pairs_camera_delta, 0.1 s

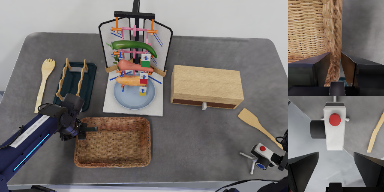R 467 205 698, 16 61 78, 65 -66 38, 61. L -255 153 801, -4 40 92, -100 1 -4, 15. Camera 860, 4 -48 -88

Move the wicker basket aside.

R: rotation rx=+0.0 ry=+0.0 rz=+0.0 grip=+1 | L: position x=-49 y=-2 z=+0 rotation rx=-0.4 ry=+0.7 rz=+1.2 grip=-15
